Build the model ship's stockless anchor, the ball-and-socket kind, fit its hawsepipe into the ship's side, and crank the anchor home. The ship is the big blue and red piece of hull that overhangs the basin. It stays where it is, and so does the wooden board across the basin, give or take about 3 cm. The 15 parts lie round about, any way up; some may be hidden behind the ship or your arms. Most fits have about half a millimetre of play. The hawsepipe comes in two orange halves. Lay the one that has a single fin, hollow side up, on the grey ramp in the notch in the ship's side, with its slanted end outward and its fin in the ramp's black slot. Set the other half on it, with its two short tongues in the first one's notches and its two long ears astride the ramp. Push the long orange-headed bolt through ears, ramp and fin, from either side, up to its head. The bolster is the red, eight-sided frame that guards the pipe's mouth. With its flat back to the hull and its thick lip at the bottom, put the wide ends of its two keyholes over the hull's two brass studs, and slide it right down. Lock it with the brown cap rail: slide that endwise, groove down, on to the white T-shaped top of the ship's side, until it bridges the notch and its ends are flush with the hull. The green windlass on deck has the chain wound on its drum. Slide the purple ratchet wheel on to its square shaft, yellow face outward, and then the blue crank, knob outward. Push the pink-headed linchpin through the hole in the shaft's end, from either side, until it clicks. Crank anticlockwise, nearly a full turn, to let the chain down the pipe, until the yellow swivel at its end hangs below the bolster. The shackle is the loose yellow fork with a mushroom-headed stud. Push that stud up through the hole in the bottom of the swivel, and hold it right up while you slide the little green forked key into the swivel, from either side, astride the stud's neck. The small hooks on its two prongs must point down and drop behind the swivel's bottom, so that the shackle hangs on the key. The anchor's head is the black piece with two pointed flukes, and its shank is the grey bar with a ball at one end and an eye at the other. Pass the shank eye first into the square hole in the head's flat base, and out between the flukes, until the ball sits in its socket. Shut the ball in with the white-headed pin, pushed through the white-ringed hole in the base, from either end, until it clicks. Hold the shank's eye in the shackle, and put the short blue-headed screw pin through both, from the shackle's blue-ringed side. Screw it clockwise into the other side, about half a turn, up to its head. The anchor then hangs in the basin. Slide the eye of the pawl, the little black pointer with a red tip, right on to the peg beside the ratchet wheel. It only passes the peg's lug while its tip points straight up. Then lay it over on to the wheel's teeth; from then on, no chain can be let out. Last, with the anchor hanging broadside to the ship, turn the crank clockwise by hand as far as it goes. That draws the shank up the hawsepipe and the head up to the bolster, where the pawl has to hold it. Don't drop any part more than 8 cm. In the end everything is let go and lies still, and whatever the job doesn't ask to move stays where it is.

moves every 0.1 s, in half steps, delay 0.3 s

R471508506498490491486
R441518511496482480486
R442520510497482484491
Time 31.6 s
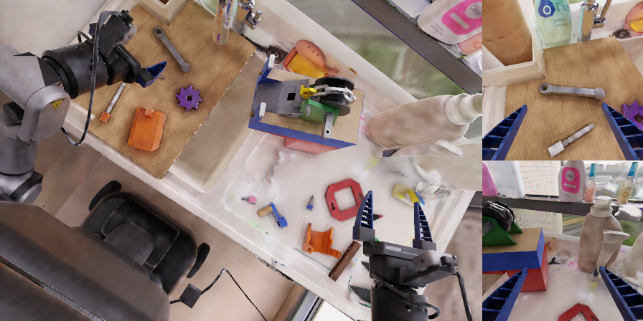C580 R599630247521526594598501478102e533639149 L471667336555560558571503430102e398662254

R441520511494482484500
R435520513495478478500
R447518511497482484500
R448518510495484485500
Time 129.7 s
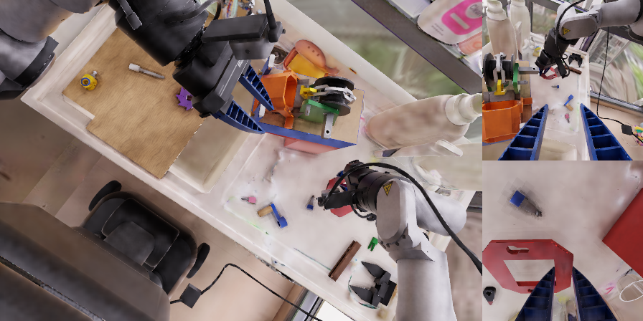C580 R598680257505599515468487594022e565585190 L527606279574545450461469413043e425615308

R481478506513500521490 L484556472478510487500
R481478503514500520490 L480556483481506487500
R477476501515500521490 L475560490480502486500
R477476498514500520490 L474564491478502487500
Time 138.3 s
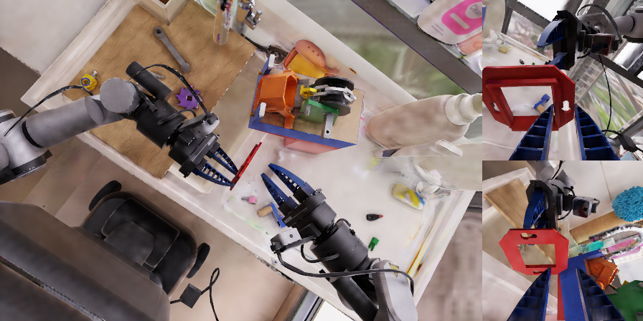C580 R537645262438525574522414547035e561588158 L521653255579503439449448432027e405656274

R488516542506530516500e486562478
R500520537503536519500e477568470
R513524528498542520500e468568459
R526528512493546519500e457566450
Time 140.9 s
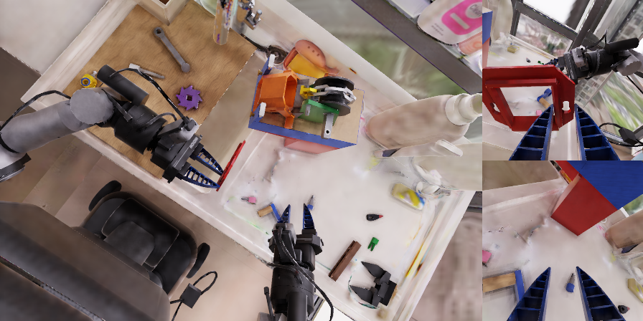C580 R565674238527557577584447510035e522615123 L512652255584508446455454423027e394656271

R535504470492522515500 L513502565519488497490
R530500477492518512500 L513502562519488497490
R535500476492518512500 L520496557519490497490
R537504469492522515500 L526492564521490497490
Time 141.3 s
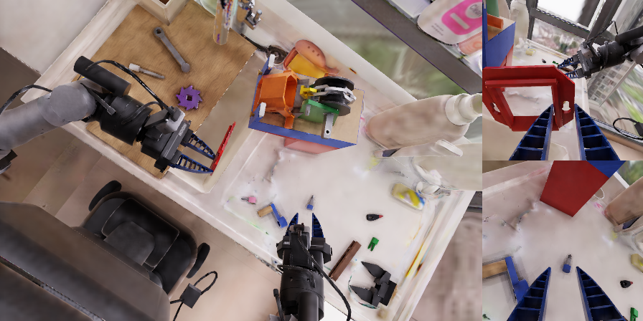C580 R571675232531565569590457500035e524615123 L510652265588513455462464415027e388655272

R533502474493518511500 L524488556519490497490
R532502476492518512500 L527484553517490499490
R537504469490522516500 L534478558521488500490
R535500476491518511500 L530478551518490500490
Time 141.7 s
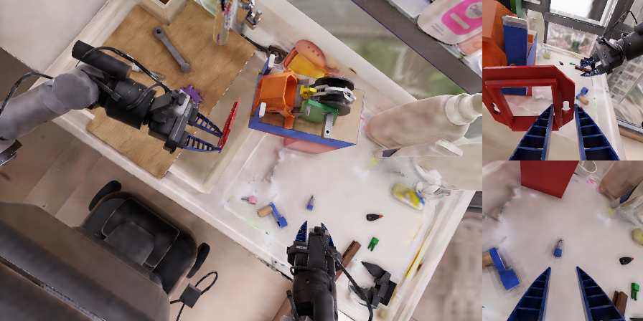C580 R577676226533572560593466489035e527613124 L514652277592517464468477408027e391653276

R535500473491518511500 L530472545518490500490
R537502469492522515500 L534470552521488500490
R535502473492520512500 L531470542518492500490
R536502472490522513500 L515486521508496501490
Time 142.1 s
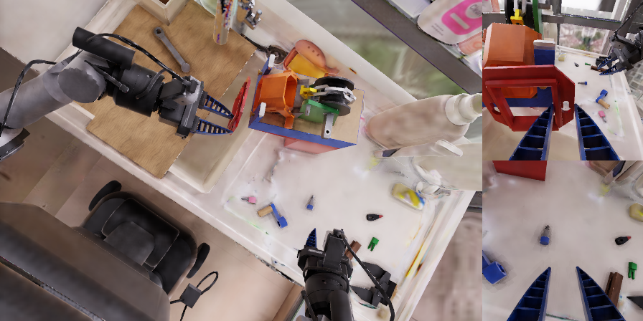C580 R582677221534579552594474479035e531611126 L519648285594520471474487404027e395651281

R543504464489526518500 L504496507
R552502459487530519500
R552504459487530519500
R532502478493516511500
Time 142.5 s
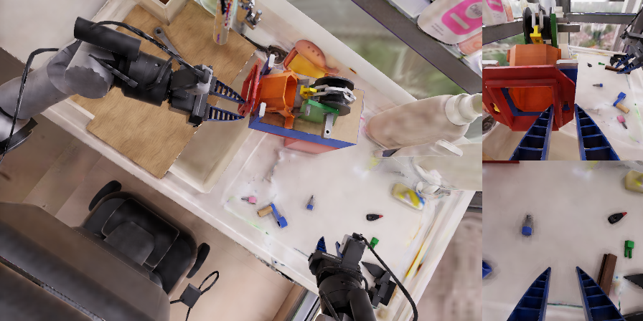C580 R589678214531587539592484464035e537608129 L524644293595524479479497402027e400649286

R527502479493516511500
R526504475492518515500
R533502474492518512500
R520500486495510507500
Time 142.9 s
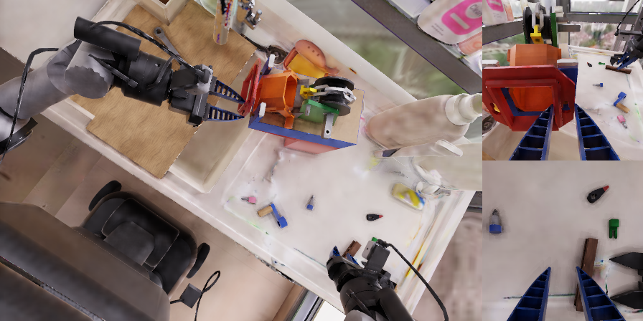C580 R596679207526592528586491450035e544605134 L524644293595524479479497402027e400649286

R517500489495510504500
R515502487497510505500
R515502487497510505500
R514500488497508505500
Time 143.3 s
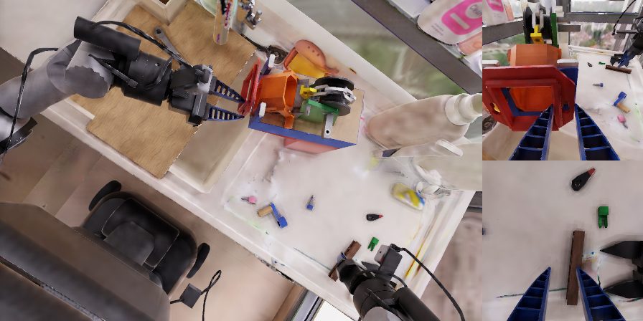C580 R601680203521595521581495442035e548602137 L524644293595524479479497402027e400649286

R512500492497506505500
R512500492497506505500
R510500494498506504500
R512500492497506503500
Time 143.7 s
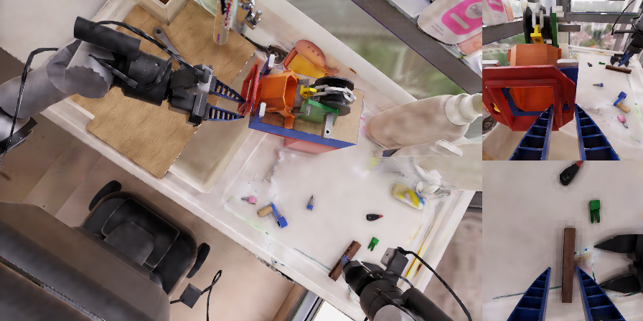C580 R603680200519597518578497437035e550602139 L524644293595524479479497402027e400649286

R508500494
R504500499
hold
hold
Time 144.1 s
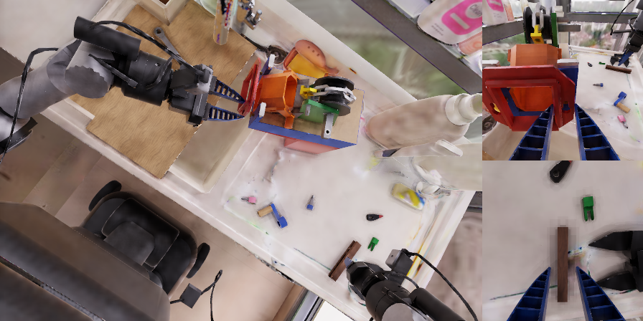C580 R605681199516597515575498434035e551601141 L524644293595524479479497402027e400649286

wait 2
R499510498501502502500
R497518500
R497522500501504502500
R498516501
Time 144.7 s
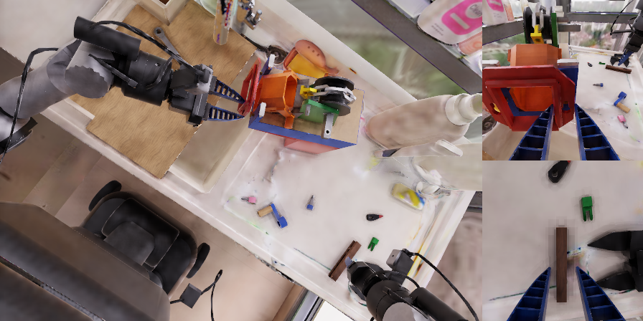C580 R605681198516597515575498434035e551601141 L524644293595524479479497402027e400649286

R498514501
R498514501
R500516500
R500516500
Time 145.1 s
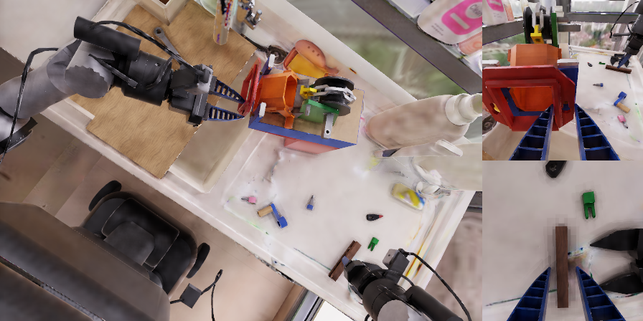C580 R605684198516598515574499433035e551603142 L524644293595524479479497402027e400649286

R500510500
R498502501500500500465
R501500502500500500465
R501500502500500500478
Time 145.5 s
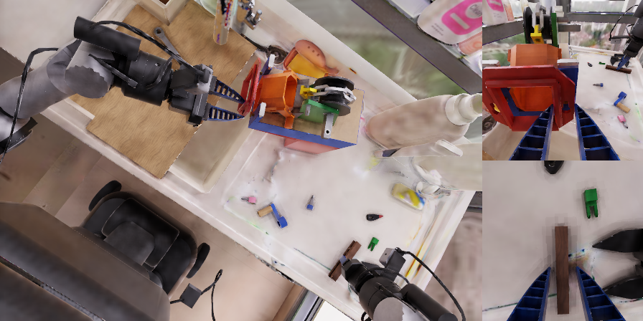C580 R604687198516598515574499432035e551604142 L524644293595524479479497402027e400649286

R500500500500500500484
R500500500500500500484
R500500500500500500484
hold
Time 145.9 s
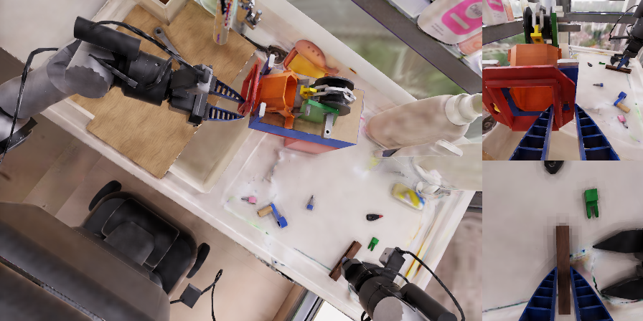C580 R605687198516598515574499432017e551604142 L524644293595524479479497402027e400649286

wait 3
L504500499
L510498497
L513498494502502499490
L510498494
L506500495
L503500495
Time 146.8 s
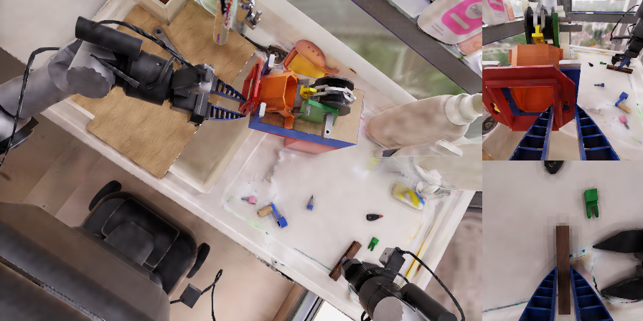C580 R605687198516598515574499432017e551604142 L525644293595524480480498402027e401649286

L502500496
L502500496
L502500496
L502498496
L502500496
L502500496
L502500496
L500500494
L500500494
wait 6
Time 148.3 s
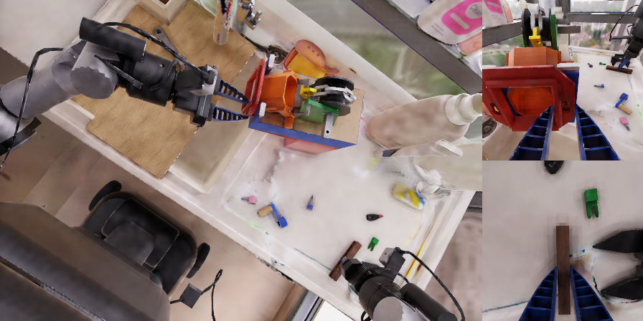C580 R605687198516598515574499432017e551604142 L526644293595524479479498402027e402649286

L503500500
L506500500
L507500499
L507498499
L506500500
L504502502
L504504499
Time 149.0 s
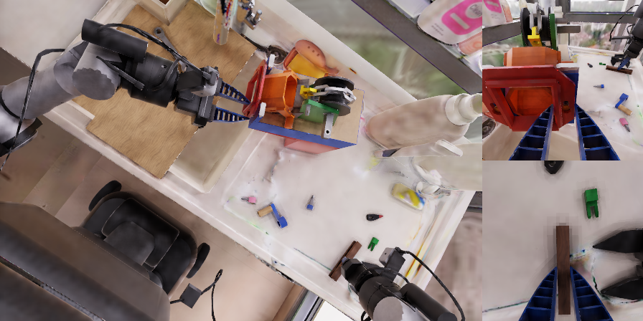C580 R605687198516598515574499432017e551604142 L527644292595524479479498402027e402649286

L503504497
L502506499
L500506500
L502504499499500498490
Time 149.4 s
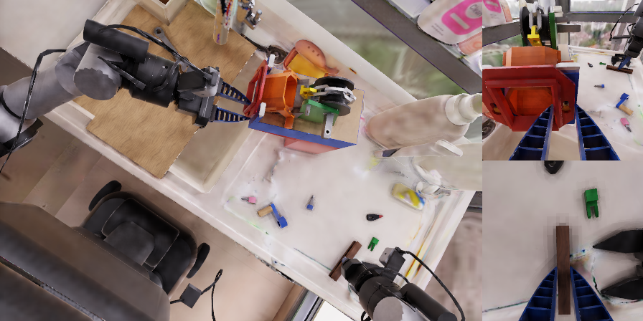C580 R605687198516598515574499432017e551604142 L528644292595524479479498402027e403649286

L504502499499498496490
L502504499
hold
hold
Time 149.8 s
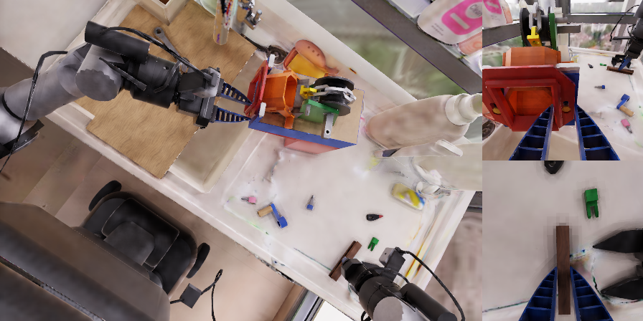C580 R605687198516598515574499432017e551604142 L528644292595522480479499402027e403649285

hold
L503502500499502496490
L504502499499502493490
L507500499496500493490
L507498499498500491490
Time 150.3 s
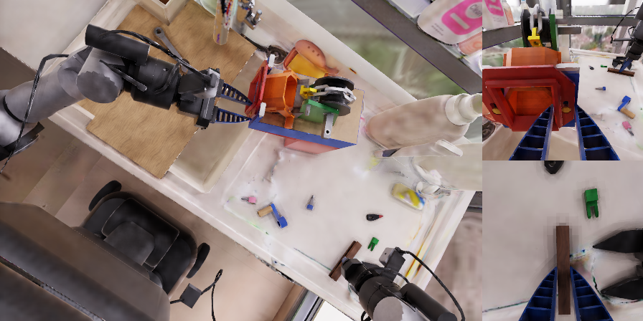C580 R605687198516598515574499432017e551604142 L528644292596520480480499402027e403650284

L504502499
L503504500
L503506500
L502506499
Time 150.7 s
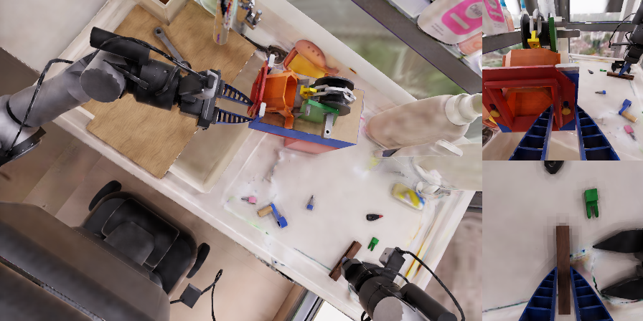C580 R605687198516598515574499432017e551604142 L529645292597515479479499402027e403651282

L502504499
hold
hold
hold
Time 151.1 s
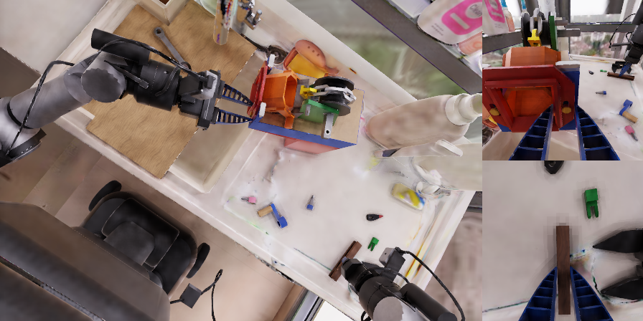C580 R605687198516598515574499432017e551604142 L529645292597514479479500402027e403652282

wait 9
L502508499
L500512500
L500512500498498501490
L500506500
L500504500
L500506500
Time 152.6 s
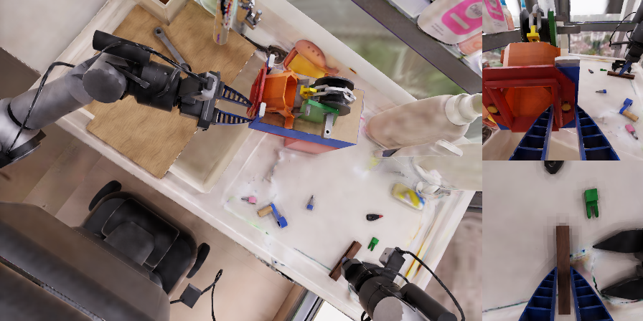C580 R605687198516598515574499432017e551604142 L529647292597515479479499402027e403652281

L500508500
L500506500e495496507
Le495494510
L500504500
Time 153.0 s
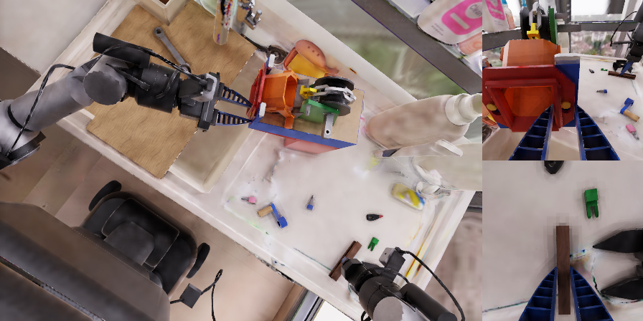C580 R605687198516598515574499432017e551604142 L529648292597514480480499402027e403653280

hold
hold
hold
hold
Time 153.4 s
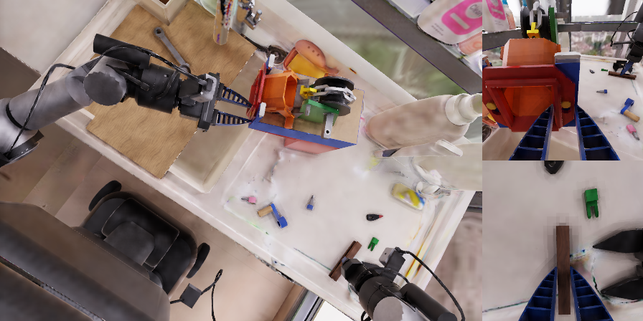C580 R605687198516598515574499432017e551604142 L529648292597514480480499402027e402652281

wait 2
R498498501491500489490 L500502500500500500514
R497494503481500477490 L500502500500500500510
R489496509475496474490 L500502500500500500508
R488498510474496475490
R488498513476494475490
R489498515476494475490
R488500513475496474490 Le495494510
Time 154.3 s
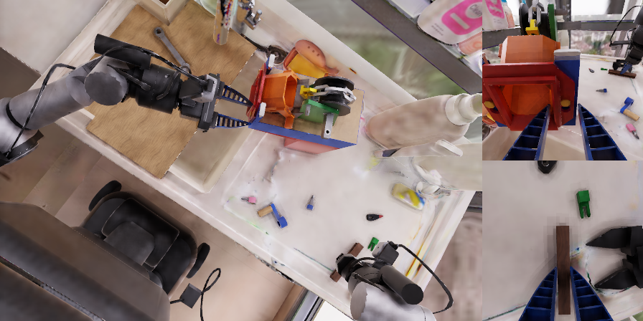C580 R605686198531595501570477433017e553603144 L529649292597515480480499402036e402652281

R487502516478496474490 Le495492512
R486504517478496477490
R489504515476496475490 L501496502
R489506518478496474490 L501496502
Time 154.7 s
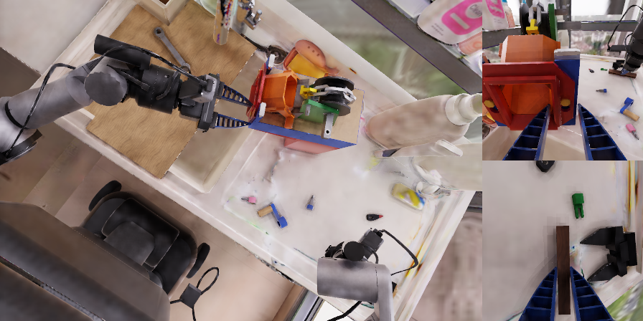C580 R604686198550585484564452440017e556607151 L529649292597514480480499402036e401652282

R486506514476496475490e504540560 L501496502
R488508510476498475490e510524567 L501496502
R493504511475498474490 L501496502
R496502511484496485514 L501496502
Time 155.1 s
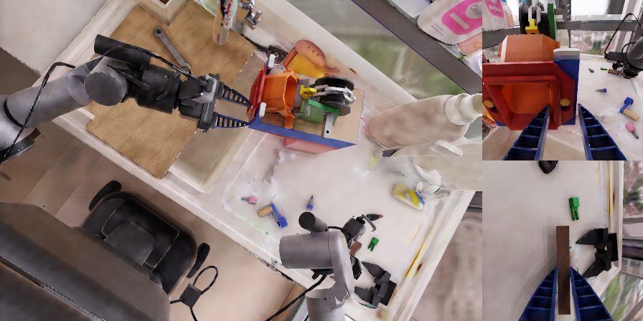C580 R603686200564572473555433450017e556617159 L529649292597515480480499402036e401651283

R505494506491496492512e513480534 L501496502
R504496502497498497510
hold
hold
